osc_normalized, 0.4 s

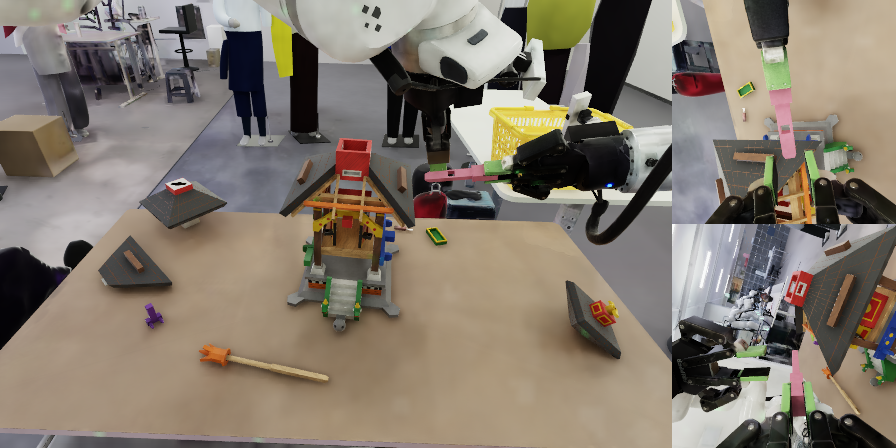R 408 -211 326, 17 96 -22, 37 -27 -89, 13. L 403 -122 353, 36 -27 -89, -92 7 -39, 30. Camera -101 18 577, 82 1 -57, 3 -100 2

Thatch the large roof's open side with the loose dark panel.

[0.171, 0.101, -0.045, 0.106, 0.159, 0.019, 1.00, 0.051, 0.266, -0.062, -0.033, 0.030, 0.095, -1.00]
